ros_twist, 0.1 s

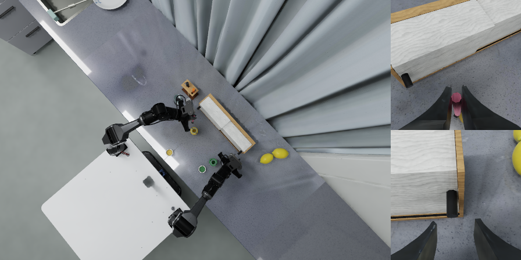R 500 -236 101, 77 0 -64, 0 -100 -1, 31. L 470 85 181, 51 -45 -74, -46 -86 20, 8. Camera 358 -55 1299, 6 7 -100, 75 -66 0

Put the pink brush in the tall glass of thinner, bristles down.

right_twist: {linear: {x: 0.000, y: 0.000, z: 0.000}, angular: {x: 0.00, y: 0.00, z: 0.00}}
right_gripper: {position: 0.030}
left_twist: {linear: {x: 0.025, y: 0.141, z: 0.007}, angular: {x: 0.06, y: -0.17, z: 0.06}}
left_gripper: {position: 0.002}
